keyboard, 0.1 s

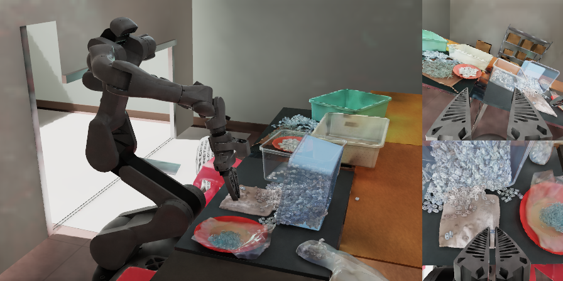R 89 776 1542, 26 96 -10, -36 0 -93, 13. L 65 648 2080, 87 35 -35, -23 -33 -91, 119. Camera 827, 0 34 94, 100 0 0

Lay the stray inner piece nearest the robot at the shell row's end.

R> d1 w3 x2
